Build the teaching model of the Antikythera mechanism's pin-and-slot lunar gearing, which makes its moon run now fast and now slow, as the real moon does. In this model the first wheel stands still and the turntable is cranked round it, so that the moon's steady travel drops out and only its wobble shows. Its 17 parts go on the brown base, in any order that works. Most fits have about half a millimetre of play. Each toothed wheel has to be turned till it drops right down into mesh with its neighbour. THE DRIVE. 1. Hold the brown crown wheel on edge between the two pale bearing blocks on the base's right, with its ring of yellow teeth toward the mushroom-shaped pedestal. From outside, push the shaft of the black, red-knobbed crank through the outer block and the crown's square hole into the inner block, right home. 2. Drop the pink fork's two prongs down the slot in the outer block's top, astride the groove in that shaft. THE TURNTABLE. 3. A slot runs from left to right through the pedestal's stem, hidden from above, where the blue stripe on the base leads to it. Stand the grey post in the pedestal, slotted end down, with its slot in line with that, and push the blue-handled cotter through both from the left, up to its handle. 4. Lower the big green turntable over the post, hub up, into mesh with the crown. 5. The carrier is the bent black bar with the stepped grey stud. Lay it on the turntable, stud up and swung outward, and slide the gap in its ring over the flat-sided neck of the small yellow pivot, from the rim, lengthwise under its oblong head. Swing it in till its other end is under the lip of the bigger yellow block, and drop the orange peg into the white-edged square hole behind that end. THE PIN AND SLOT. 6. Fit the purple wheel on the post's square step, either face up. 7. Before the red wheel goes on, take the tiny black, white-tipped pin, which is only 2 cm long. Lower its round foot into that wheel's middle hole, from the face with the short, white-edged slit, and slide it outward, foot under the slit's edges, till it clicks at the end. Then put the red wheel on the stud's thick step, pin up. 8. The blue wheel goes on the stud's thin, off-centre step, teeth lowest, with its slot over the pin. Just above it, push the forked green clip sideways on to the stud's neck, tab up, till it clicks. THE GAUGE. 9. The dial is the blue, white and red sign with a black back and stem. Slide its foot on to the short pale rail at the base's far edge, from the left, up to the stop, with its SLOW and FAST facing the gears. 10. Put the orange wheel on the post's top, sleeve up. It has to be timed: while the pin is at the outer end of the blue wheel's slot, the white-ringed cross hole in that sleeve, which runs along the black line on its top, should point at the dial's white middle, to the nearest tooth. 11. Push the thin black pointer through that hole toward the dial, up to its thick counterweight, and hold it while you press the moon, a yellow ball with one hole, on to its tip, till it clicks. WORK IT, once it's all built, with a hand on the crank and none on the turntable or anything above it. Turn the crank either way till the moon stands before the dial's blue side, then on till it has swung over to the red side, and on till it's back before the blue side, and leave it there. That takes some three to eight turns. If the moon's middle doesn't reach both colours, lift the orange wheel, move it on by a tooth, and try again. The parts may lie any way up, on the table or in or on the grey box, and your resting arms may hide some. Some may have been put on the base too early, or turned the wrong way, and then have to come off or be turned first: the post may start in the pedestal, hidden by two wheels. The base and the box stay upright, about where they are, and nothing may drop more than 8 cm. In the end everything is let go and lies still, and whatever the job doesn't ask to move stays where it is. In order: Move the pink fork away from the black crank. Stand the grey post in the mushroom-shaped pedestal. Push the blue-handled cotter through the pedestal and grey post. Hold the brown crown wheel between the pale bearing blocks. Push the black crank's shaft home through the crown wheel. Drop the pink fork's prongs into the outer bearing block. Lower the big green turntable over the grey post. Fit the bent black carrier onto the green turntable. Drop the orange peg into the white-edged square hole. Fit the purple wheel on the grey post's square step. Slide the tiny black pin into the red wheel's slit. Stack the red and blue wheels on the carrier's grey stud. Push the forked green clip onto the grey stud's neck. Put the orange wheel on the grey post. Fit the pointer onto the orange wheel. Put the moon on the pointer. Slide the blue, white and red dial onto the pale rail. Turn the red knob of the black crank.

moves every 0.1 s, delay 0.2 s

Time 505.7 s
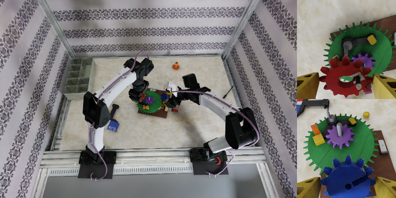C560 R519706367424562522528500596060 L486700366504600504542495591060

R501504498 L498521503496492503490
R501505497 L498523502496494503490
R501504498 L497526501496495503490
R501503498 L497529501496496503490
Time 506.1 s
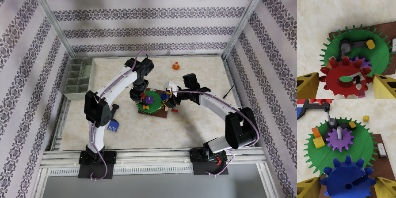C560 R519706367424561522527500596060 L486701367503600504536495593060

L498528502496496503490
L500522504498496502490
L501520505498496501490
L501520504498497501490
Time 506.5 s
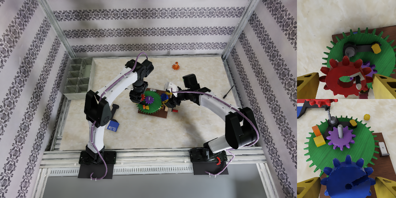C560 R519707367424561521527500596060 L485703366502600502535498594060

L500520504498497502490
L500520504498497502490
L500517503498497502490
L501513503
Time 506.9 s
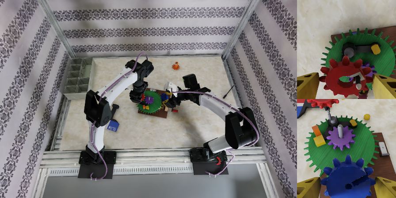C560 R519707367424561521527500596060 L485706366501600501534499594060

L500507502
hold
hold
hold
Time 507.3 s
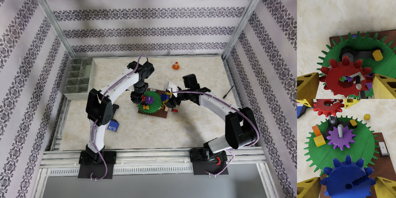C560 R519707367424561521527500596060 L485709367500600500532500595060

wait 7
L499504500500501500490
L500508500500502499490
L500511501
L502509503501502498490
L503504504502502497490
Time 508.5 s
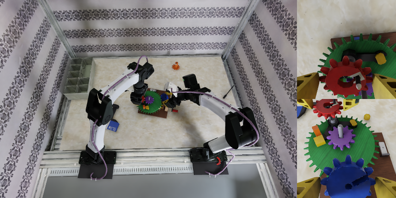C560 R519707367424561521527500596060 L484712366499600498532502595060

L504503504502503497490
L504504504502503498490
L504503504502503498490
L504505503501502498490
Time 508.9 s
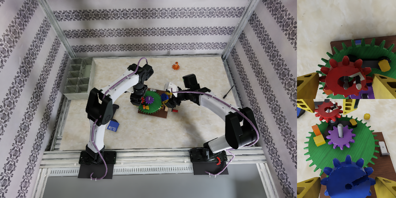C560 R520707367424561521527500596060 L484714366499600499532502595060

L503507502
L503506502
L503504502
L503501503501502498490
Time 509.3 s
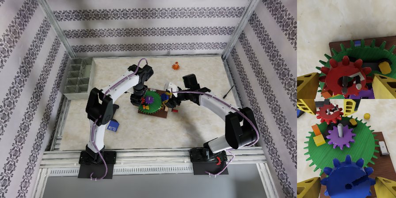C560 R520707367424562521527500596060 L484715366499600498532502595060

L503501502
L503501502
L503501501
L503500501
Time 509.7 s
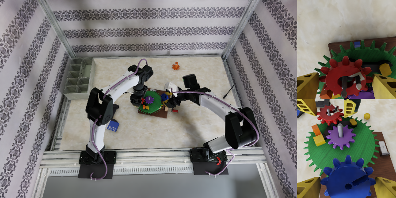C560 R520707367424562521527500596060 L484716367499600499532501595060

L502500500
L502499500
hold
hold
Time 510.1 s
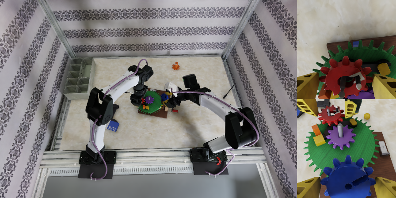C560 R520707367424562521527500596060 L484716367500600500534500594060

hold
L502499500500500498490
L502498500501500497490
L502498500
L501498500
L501496500
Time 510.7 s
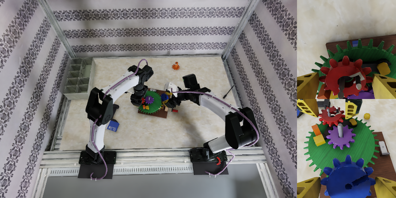C560 R520707367424562521527500596060 L485717367501600499534500594060

L500496500
L500496500
L500496500
L500496500501501499490
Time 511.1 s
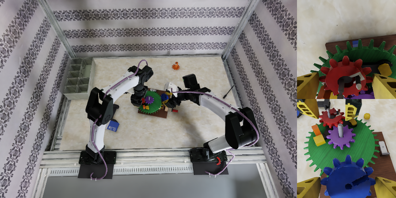C560 R520707367424562521527500596060 L485717367501600499534500594060

L499496500
L500497501
L500498501501499500490
L501499500
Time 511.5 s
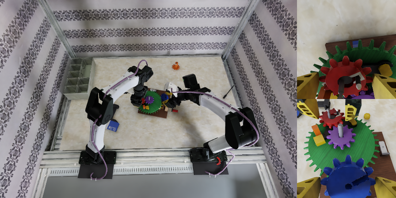C560 R520707367424562521527500596060 L485717367502600499535500594060

L502500499500497500490
L501500499500498500490
L501500499501499500490
L501501499
L501501500
hold
